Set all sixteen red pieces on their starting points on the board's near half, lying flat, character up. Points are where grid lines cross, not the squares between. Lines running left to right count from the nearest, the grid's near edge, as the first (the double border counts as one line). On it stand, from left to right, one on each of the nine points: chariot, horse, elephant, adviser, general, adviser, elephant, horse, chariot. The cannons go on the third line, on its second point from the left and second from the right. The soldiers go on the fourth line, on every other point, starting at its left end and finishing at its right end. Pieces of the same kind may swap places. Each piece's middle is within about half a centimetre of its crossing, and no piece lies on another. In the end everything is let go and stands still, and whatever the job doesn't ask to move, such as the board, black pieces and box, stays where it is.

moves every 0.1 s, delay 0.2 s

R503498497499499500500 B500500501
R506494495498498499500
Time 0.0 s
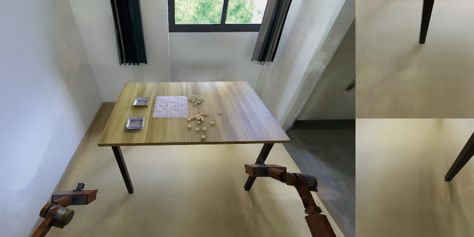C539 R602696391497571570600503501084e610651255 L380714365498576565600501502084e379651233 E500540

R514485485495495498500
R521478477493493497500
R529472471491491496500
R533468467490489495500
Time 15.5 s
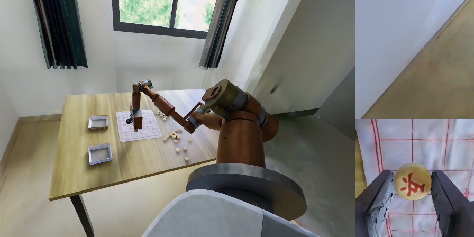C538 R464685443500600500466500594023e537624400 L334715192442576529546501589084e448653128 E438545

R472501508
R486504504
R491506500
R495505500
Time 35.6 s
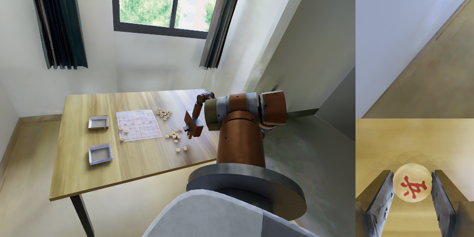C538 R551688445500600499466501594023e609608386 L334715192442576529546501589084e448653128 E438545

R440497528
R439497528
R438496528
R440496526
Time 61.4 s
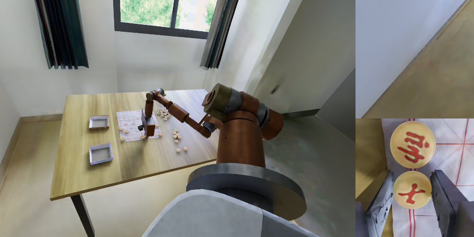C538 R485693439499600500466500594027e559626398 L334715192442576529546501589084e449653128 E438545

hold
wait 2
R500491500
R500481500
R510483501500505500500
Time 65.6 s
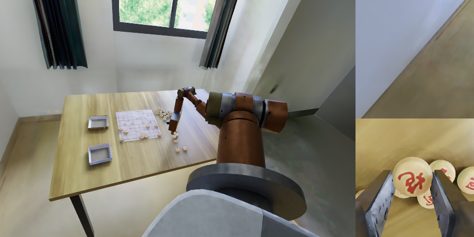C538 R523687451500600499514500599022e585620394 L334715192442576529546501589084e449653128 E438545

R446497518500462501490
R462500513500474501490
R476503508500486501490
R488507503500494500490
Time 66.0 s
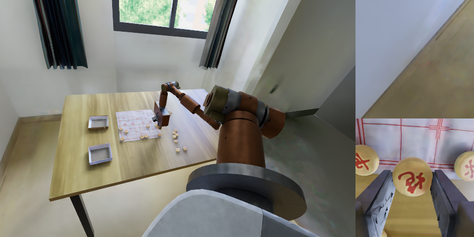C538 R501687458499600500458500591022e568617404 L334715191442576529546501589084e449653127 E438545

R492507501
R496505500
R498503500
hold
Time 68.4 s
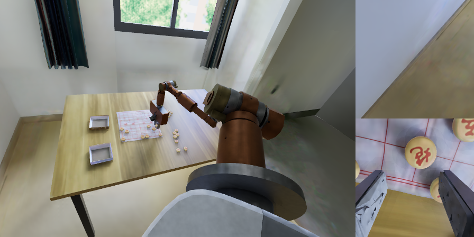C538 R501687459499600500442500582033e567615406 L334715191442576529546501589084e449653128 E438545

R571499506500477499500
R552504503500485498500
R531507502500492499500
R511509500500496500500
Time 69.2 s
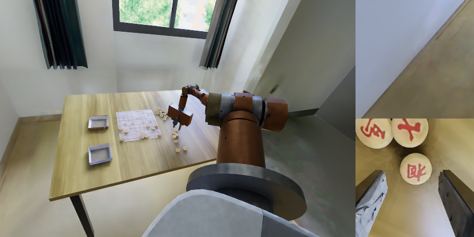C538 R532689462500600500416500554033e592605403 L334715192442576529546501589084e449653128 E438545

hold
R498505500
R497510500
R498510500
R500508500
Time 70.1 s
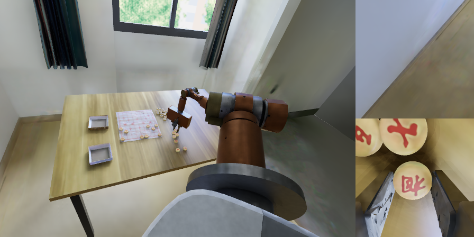C538 R532694462500600500416500554023e590607403 L334715192442576529546501589084e449653128 E438545

R500500500500500500490
hold
R500491500
R500481500
R494484496500503500490
R487487493500506500490
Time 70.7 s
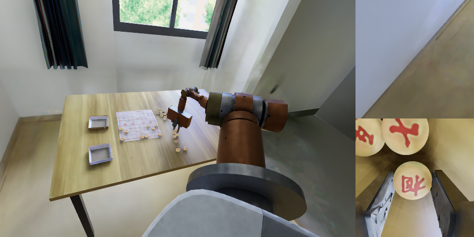C538 R532692462500600500416500554023e590607403 L334715192442576529546501589084e449653128 E438545

R472492485500514500490
R458496478500521500490
R451497474500523501490
R449498472500523501490
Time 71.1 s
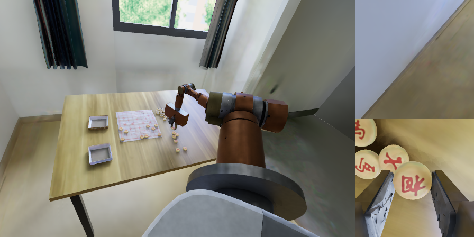C538 R524687458501600500427500568023e587608403 L334715192442576529546501589084e449653128 E438545

R449498474500522501490
R452499475500522500490
R465502482500516500490
R479505489500508501490
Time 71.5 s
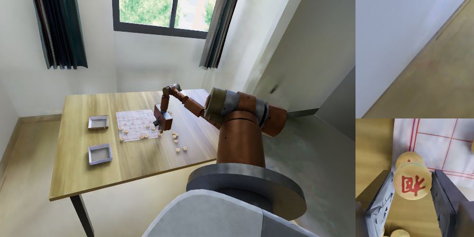C538 R503686446500600500455500589023e575618401 L334715192442576529546501589084e449653127 E438545

R489507495500504500490
R493507499
R496505499
R498503500
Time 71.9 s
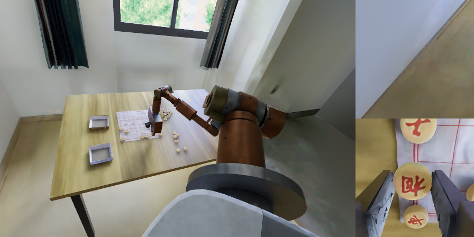C538 R495688442500600500466500594023e567623399 L334715192442576529546501589084e449653128 E438545

hold
hold
hold
hold
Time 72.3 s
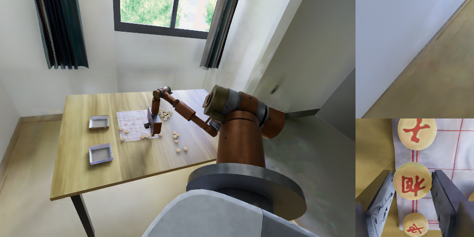C538 R494689442500600500466500594023e566624398 L334715192442576529546501589084e449653128 E438545

R499503500
R498506501
R498508501
R498508500
R499506500500500500514
R500503500500500500510
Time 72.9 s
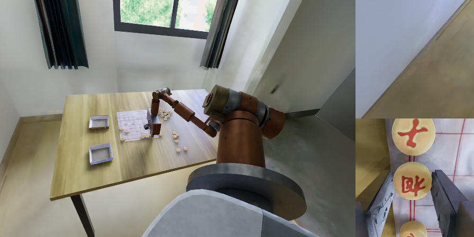C538 R493692442500600500466500594023e565625398 L334715192442576529546501589084e449653128 E438545

hold
hold
hold
hold
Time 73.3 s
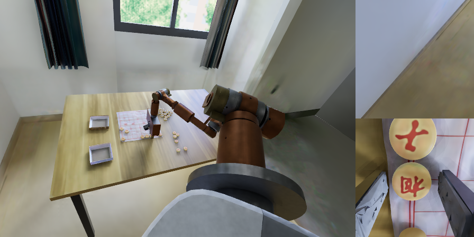C538 R493693442500600500466500594033e565625398 L334715192442576529546501589084e449653128 E438545

R500490500
R500481500
R509482502500494500500
R518487503500489500500
R542492506500477500500
R560496508500465500500
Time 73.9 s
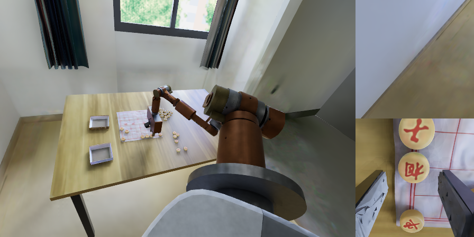C538 R495688442500600500460500592033e569622399 L334715192442576529546501589084e449653128 E438545

R568498509500463500500
R572500509500463499500
R552504506500474498500
R532508503500486498500
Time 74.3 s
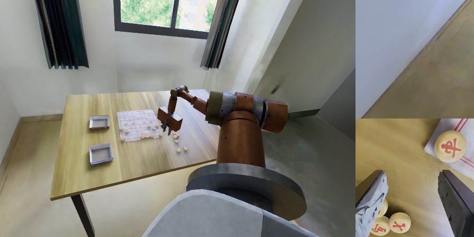C538 R519686446499600499420500560033e589611400 L334715192442576529546501589084e448653128 E438545

R511508500500493500500
R501508499
R498506499
R498503500
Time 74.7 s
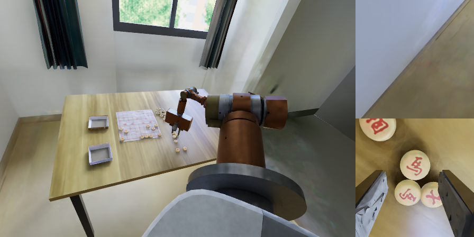C538 R530688447500600500409500542033e599604399 L334715192442576529546501589084e449653128 E438545

hold
hold
hold
hold
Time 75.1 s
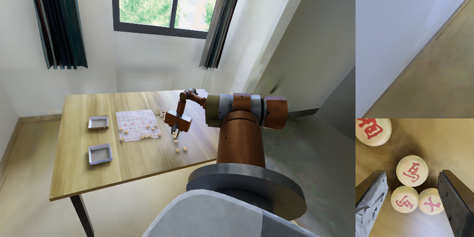C538 R529689447500600500409500542033e598605399 L334715192442576529546501589084e449653128 E438545

R500506499
R500511498
R500511498
R499509500
R500506500500500500480
R500503500500500500480
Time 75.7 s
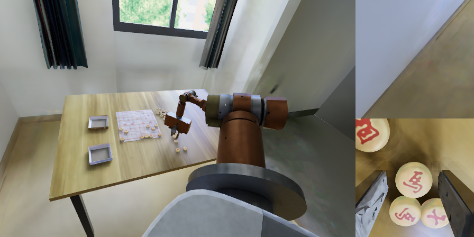C538 R530693446500600500409500542033e597607398 L334715192442576529546501589084e449653128 E438545

R500501500500500500490
R499500500500500500490
R499500500500500500490
hold
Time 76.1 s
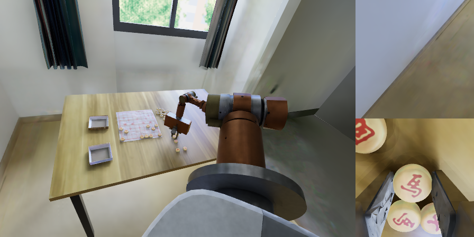C538 R529694446500600500409500542023e597607398 L334715192442576529546501589084e449653128 E438545

R500491500
R500481500
R492484498500503500490
R482488496500506500490
R459492490500513500490
R440495486500519500490
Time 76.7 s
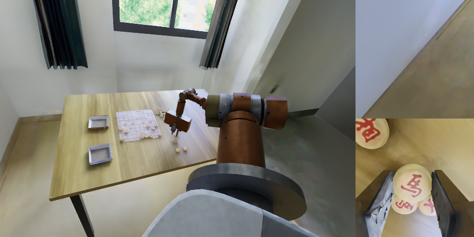C538 R528689446500600500411500546023e595607399 L334715192442576529546501589084e449653128 E438545

R430497483500521501490
R426497483500522501490
R423497482500522501490
R424497483501523501490
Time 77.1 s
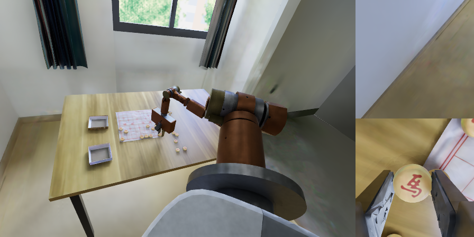C538 R503687440500600500428500570023e577617401 L334715192442576529546501589084e449653127 E438545

R428498483500522501490
R430498483500520501490
R451502487500514501490
R469504492500508500490
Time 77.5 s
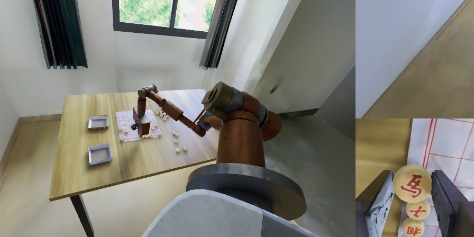C538 R473686432500600500456500590023e550627398 L334715191442576529546501589084e449653127 E438545

R485506497500503500490
R490507499
R496506500
R498503500
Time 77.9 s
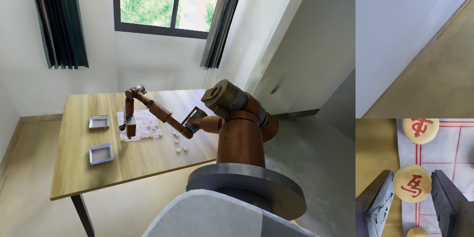C538 R461689429499600500466500594022e537629395 L334715191442576529546501589084e449653127 E438545

hold
hold
hold
hold
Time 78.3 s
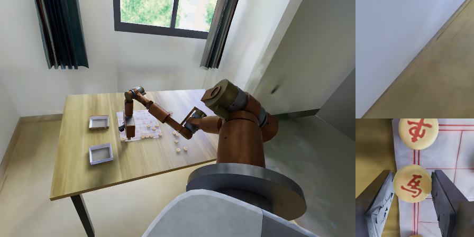C538 R460690429499600500466500594023e536629395 L334715191442576529546501589084e449653127 E438545

R498503500
R497505500
R497507501
R497508502
R498505501500501500514
R500502500500501500510
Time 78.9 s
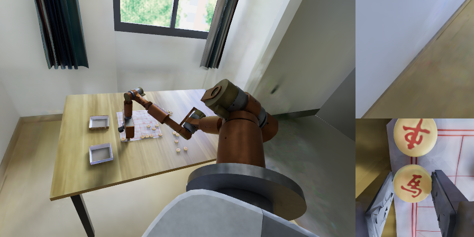C538 R459692430499600500466500594023e536630394 L334715191442576529546501589084e449653127 E438545

hold
hold
hold
hold
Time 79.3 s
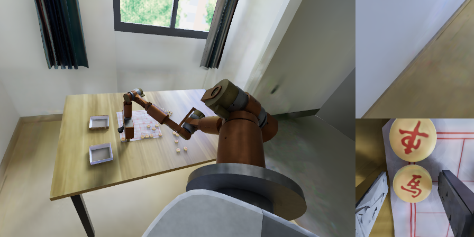C538 R459693430499600500466500594033e535630394 L334715191442576529546501589084e449653127 E438545

R500491501
R500481500
R509484498
R516489498
R537494496
R557497493
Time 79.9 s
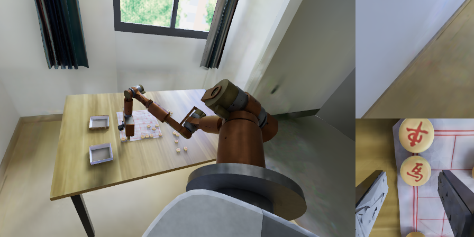C538 R460688429499600500466500594033e538629395 L334715191442576529546501589084e449653127 E438545

R565498491
R569499491
R571501491
R572502491
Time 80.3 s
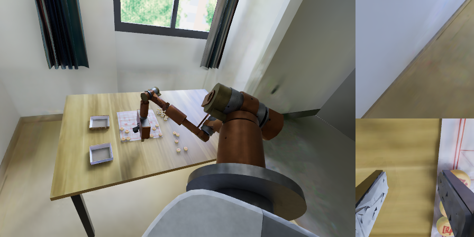C538 R484686426499600500467500594033e560629394 L334715192442576529546501589084e449653128 E438545

R572502490
R570500490
R568502490
R566503491
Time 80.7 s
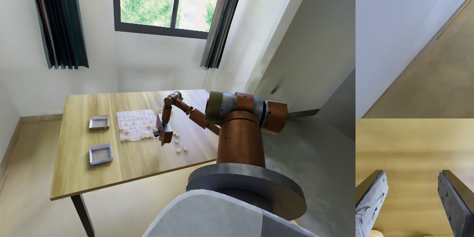C538 R513686423499600500467500594033e589623388 L334715192442576529546501589084e448653128 E438545

R546505493
R529507495
R511508497
R500510497
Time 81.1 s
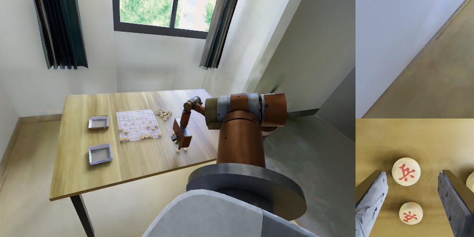C538 R535687420500600500467500594033e608615379 L334715192442576529546501589084e449653128 E438545

R497506499
R498501500
hold
hold
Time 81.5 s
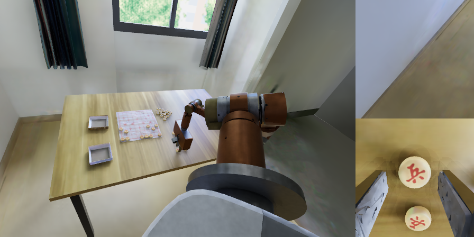C538 R535690419499600500467500594033e609616377 L334715192442576529546501589084e449653128 E438545

R500505500
R499510501
R499510501
R500508500
R500505500500500500480
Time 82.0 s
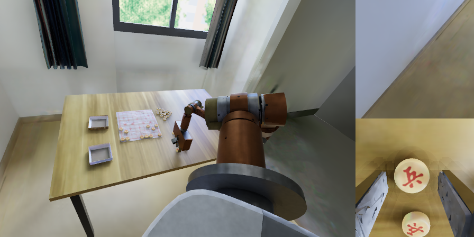C538 R535692419499600500467500594033e609616377 L334715192442576529546501589084e449653128 E438545

R500502500500500500480
R499500500500500500490
R500500500500500500490
R500500500500500500490
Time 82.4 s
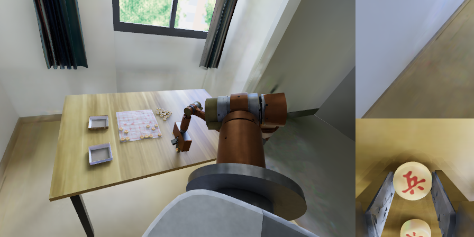C538 R535694419499600500467500594023e608617377 L334715192442576529546501589084e449653128 E438545

hold
R500491500
R500481500
R492483504
R484490508
R463493517
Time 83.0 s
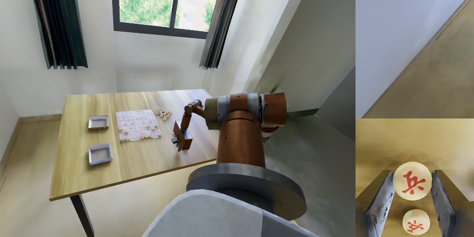C538 R535690419500600500467500594023e607617378 L334715192442576529546501589084e449653128 E438545

R447495525
R438496529
R432496530
R432496530
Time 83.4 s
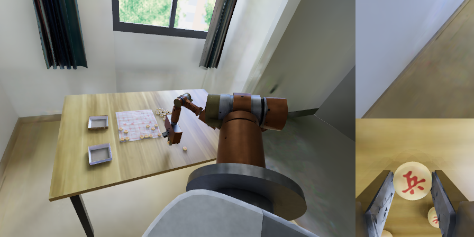C538 R518687427500600500467500594023e593620388 L334715192442576529546501589084e449653127 E438545

R432496530
R432496531
R432496529
R436497528
